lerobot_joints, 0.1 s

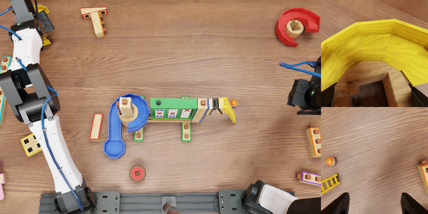R joints -21 78 74 -69 -1 -2, 270 -355 220, 28 -10 -96, -32 -95 0, 52. L joints 18 150 124 -23 -8 -9, 620 476 54, 59 33 -74, 50 -87 1, 63. Camera 26 42 910, 31 -2 -95, -1 -100 2
{"right_j1.pos": -21.2, "right_j2.pos": 78.3, "right_j3.pos": 73.9, "right_j4.pos": -69.2, "right_j5.pos": -0.9, "right_j6.pos": -2.5, "right_grip.pos": 56, "left_j1.pos": 18.0, "left_j2.pos": 149.6, "left_j3.pos": 124.4, "left_j4.pos": -22.6, "left_j5.pos": -7.9, "left_j6.pos": -8.6, "left_grip.pos": 68}

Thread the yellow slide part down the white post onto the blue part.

{"right_j1.pos": -21.2, "right_j2.pos": 78.3, "right_j3.pos": 73.9, "right_j4.pos": -69.2, "right_j5.pos": -0.9, "right_j6.pos": -2.5, "right_grip.pos": 56, "left_j1.pos": 14.3, "left_j2.pos": 139.1, "left_j3.pos": 117.9, "left_j4.pos": -23.0, "left_j5.pos": -7.2, "left_j6.pos": -8.8, "left_grip.pos": 24}
